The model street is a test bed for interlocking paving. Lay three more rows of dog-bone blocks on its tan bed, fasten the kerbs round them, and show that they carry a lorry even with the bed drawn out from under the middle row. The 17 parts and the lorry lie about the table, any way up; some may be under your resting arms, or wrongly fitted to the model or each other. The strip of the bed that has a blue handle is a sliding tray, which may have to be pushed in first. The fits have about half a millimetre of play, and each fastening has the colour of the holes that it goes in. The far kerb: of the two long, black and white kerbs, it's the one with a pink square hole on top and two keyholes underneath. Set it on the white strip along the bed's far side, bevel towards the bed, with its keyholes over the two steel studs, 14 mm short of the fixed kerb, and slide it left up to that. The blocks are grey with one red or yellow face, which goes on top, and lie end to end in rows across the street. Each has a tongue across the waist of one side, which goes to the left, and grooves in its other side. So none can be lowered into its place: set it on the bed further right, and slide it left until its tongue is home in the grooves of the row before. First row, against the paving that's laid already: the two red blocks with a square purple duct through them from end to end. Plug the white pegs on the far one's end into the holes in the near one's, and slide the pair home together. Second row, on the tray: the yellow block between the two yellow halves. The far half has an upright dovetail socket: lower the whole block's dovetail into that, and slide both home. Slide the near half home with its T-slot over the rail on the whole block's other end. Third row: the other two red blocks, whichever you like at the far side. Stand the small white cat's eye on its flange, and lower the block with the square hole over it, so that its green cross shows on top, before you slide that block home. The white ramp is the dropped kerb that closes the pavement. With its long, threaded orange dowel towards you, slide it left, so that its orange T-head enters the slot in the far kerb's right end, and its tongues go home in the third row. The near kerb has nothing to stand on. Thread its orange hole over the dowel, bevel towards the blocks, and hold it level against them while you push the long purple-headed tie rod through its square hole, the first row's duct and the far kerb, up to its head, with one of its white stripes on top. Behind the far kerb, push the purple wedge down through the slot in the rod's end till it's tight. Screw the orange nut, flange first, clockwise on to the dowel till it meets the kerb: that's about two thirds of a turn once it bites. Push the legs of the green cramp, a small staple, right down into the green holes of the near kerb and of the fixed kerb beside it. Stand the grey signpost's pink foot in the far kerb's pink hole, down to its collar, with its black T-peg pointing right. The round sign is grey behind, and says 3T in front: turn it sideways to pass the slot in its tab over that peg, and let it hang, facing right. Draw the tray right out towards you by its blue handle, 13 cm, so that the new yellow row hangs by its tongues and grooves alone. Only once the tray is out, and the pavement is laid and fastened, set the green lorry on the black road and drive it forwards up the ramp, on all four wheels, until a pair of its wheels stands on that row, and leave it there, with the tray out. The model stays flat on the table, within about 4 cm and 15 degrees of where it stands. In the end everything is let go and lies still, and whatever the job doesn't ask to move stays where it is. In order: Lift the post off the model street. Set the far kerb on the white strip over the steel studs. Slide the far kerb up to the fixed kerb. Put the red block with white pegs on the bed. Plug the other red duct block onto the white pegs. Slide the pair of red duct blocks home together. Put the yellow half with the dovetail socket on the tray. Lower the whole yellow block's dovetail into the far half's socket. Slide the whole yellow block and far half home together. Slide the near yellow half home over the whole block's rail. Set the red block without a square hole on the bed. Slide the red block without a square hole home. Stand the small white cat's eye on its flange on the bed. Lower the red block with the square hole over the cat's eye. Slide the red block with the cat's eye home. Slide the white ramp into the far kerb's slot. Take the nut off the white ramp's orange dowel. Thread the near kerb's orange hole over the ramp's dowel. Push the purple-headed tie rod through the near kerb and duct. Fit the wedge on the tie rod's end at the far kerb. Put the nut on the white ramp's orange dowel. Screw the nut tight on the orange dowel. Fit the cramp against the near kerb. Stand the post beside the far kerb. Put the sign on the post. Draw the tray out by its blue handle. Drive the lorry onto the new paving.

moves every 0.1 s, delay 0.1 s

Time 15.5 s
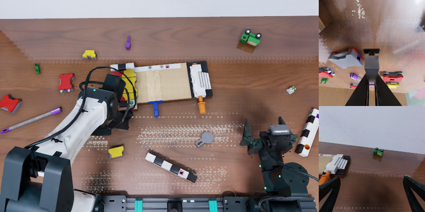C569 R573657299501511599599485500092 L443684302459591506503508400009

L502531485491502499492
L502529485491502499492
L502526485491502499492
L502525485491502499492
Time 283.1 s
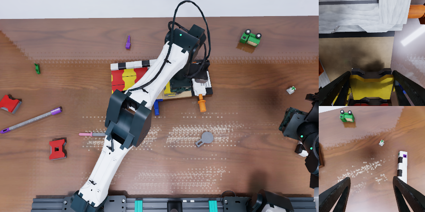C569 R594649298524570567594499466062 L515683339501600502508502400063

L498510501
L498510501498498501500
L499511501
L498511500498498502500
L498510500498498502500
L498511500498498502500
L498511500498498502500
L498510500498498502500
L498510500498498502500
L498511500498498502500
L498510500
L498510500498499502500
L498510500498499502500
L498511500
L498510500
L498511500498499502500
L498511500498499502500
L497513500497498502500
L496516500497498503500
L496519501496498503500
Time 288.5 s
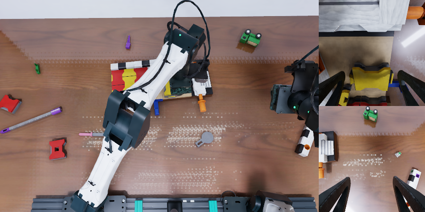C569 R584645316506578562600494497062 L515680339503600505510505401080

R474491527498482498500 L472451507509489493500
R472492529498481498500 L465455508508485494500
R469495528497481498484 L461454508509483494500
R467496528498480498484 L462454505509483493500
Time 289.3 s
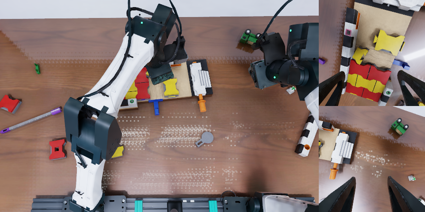C569 R568645333489584554595492532047 L496662343509598520538515409080

R462503523498480499500 L461462495509483494500
R461505523498480499500 L461465493509483494500
R462506522498481499500 L463467491508483495500
R460509520498481499500 L463467490508483495500
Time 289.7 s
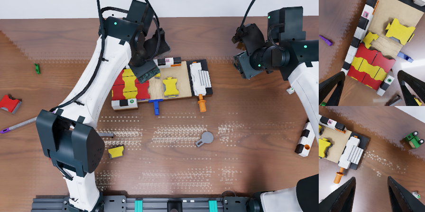C569 R557647341481586548587492548047 L484655342510596527554517418080

R459510519498480499500 L463469488509483495500
R458510517498481500500 L462471487509483495500
R457513515498480500500 L462472485509483495500
R456515514498480500500 L463474483509483495500
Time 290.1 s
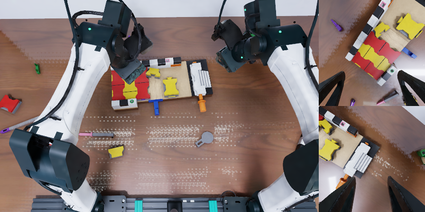C569 R546651347475588541577493563047 L473650340509594534568519429080

R456516513498480500500 L464476482509483495500
R455517511498481500500 L465477481509483495500
R455518509498481501500 L466479480509483495500
R455519507498481501500 L467480479509483495500
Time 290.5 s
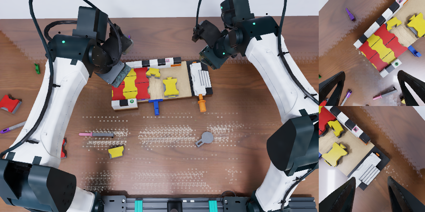C569 R534657352469589533565494576047 L462645336507591541580519444080

R456521504498481501500 L468482477509483496500
R455522503498481501500 L469484476509483496500
R456522501498482501500 L469485476508483496500
R456523499498482501500 L469487476509483496500
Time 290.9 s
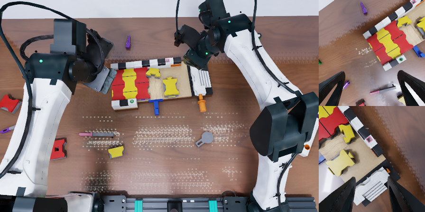C569 R521664354465590525551496586047 L453642330504588548590518459080

R456525497498482501500 L470489476509483496500
R457525496498482501500 L471491474509483496500
R457527493497482501500 L473492474509483496500
R458528491497482502500 L474494473509483496500
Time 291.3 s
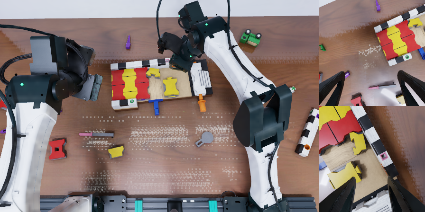C569 R509672354462591517536498593047 L444641324499584554596516477080

R458527490497482502500 L475495473509483496500
R470518491498487502500 L472498469510481496500
R482510494499492502500 L471501466511479495500
R490502497500495502500 L479500474509484496500
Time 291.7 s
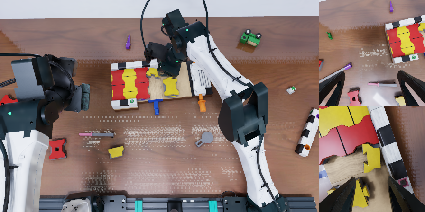C569 R499680352461591509523500597047 L436642316493580560599512496080

R493500499500497502500 L482501476509485497500
R493500499500497502500 L483503478508485497500
R493501499500497502500 L482505475508485497500
R493501499500497502500 L487501482507489498500
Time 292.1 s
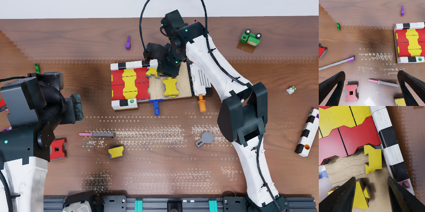C569 R499680352460591509522500598047 L430643308487575564599507512080

R493501499500497502500 L489502484506490499500
R493501499499497502500 L490503486506491499500
R493501499499498502500 L490503486505491499500
R495503498 L491502487505492499500
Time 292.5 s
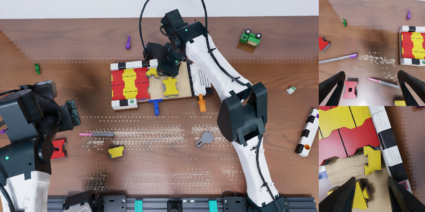C569 R498679353460591509521499598047 L427645305483573566598503522080

R496504497 L492502488505493500500
R496505497 L492502488505493500500
R496505497 L492502489505493500500
R496504497 L492502489504494500500
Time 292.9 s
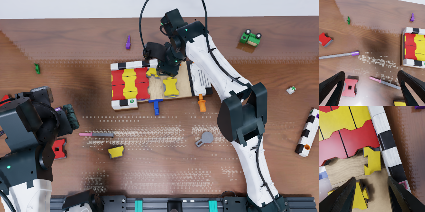C569 R498679353459591509521499598047 L425646302480571568596501528080

R496505497 L494501491503495501500
R496505497 L496499494503497501500
R496505497 L497499495503498502500
R496505497 L497499495502498502500
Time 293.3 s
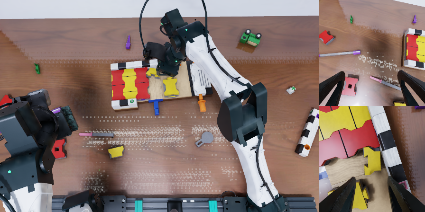C569 R498679353459591509521499598047 L424646301479570568595499531080

R496505497 L497499495502498502500
R496505497 L497499495502498502500
R496504497 L497499495502498502500
R496504497 L497499495502498502500
R497503498 L497499495502498502500
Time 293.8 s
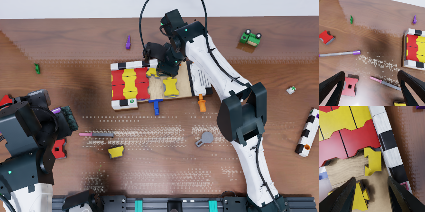C569 R498680352459591508521500598047 L424646301479570568595499531080

R497501498 L497499495502498502500
R497501498 L497498496
R497501498 L497499497
R497501498 L498500499
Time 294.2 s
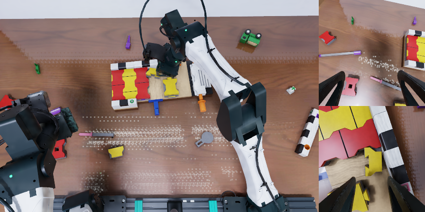C569 R498680352459591508521501598047 L424646300477569569595500532080

R497501498 L498501499
R498501499 L498501499
hold
hold
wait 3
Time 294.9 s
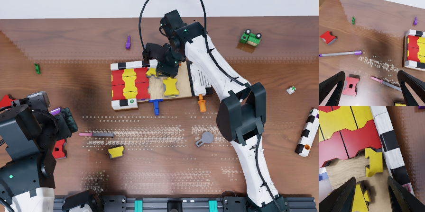C569 R497680352459591508520501598047 L424646300477569569595500532080

hold
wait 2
R500503500501499502500
R500506501501500504500
R502508500500500504500
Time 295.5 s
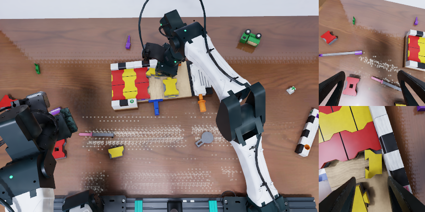C569 R496681353457590509520500598047 L423646300476569569594500533080

R504505498499500504500
R503500500501500506500
R503499499501501506500
R505494498501501504500
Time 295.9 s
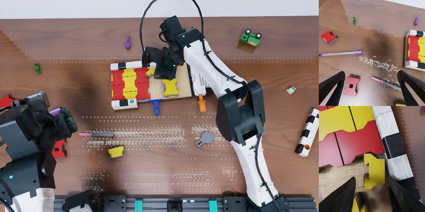C569 R494687353453588507518501598047 L423646300476569569594500533080

R507485501502502503500
R507480503503502502500
R507480503503502502500
R507480503503502502500
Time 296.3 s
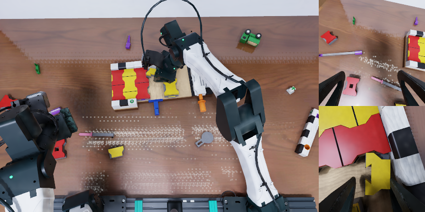C569 R494690352452588506517503598047 L423646300476569569594500533080

R507480503503502502500
R507480503503502502500
R507480503503502502500
R506481504503502502500
R504485503502501501500
R502494501
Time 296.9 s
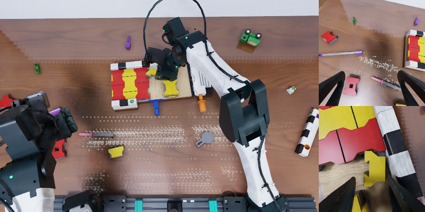C569 R496685352451587508519501598047 L423646300476569569594500533080

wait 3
R498503499
R496505499500501500500
R495505499
R496508498
